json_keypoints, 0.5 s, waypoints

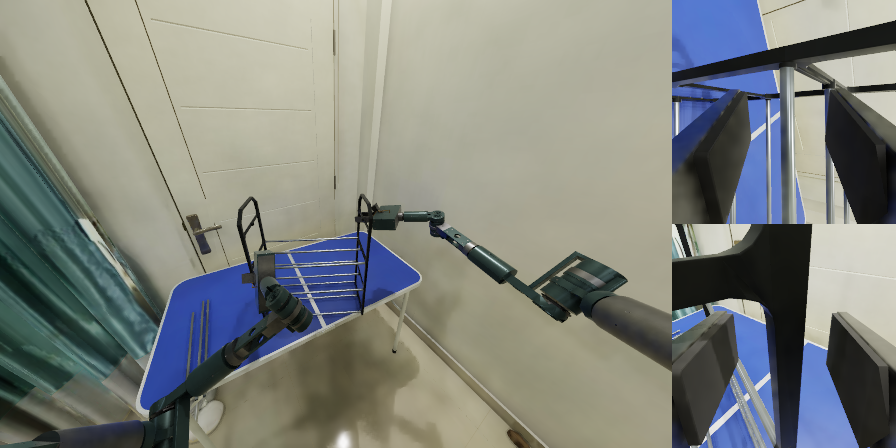R 803 -98 384, 41 89 -21, 91 -42 -2, 39. L 570 254 299, 75 49 -44, 49 4 87, 33. Base. Camera 99 -1 730, 88 0 -47, 0 -100 0
{"right": {"points": [753.8, -204.7, 409.7, 775.7, -85.6, 385.0, 829.5, -110.6, 383.5]}, "left": {"points": [480.0, 195.9, 351.8, 583.2, 255.4, 321.9, 557.6, 253.4, 275.9]}, "base": [0.0, 0.0, 0.000]}

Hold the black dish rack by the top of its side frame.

{"right": {"points": [755.4, -204.6, 413.0, 780.3, -86.6, 389.0, 829.1, -109.2, 388.6]}, "left": {"points": [480.0, 195.9, 351.8, 582.9, 255.4, 321.3, 557.9, 253.5, 276.4]}}
